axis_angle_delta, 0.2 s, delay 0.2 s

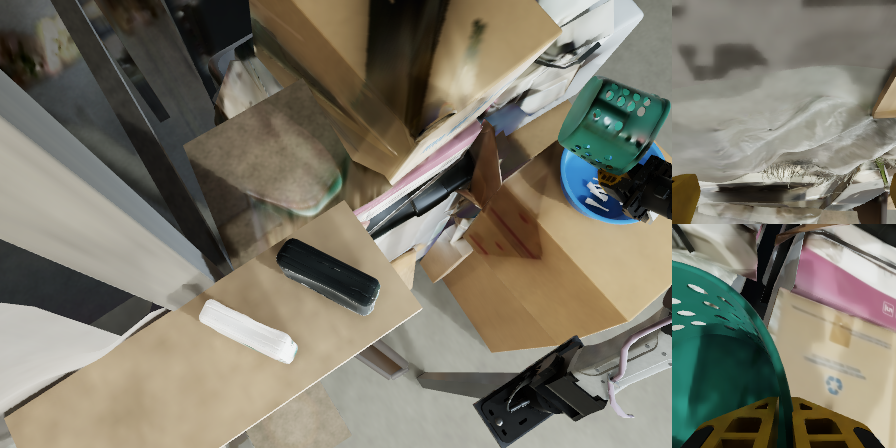R 239 -616 -81, 78 11 -62, -35 89 -28, 4. L 192 362 191, 84 2 -54, 3 -100 0, 94. Camera 204 -45 859, 21 -13 -97, -53 -85 0

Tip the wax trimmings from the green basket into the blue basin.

right position: 0.0 3.7 9.6; rotation: -0.81 -0.14 0.57 25.6; gripper: 0.0
left rotation: 0.72 -0.58 -0.38 0.1
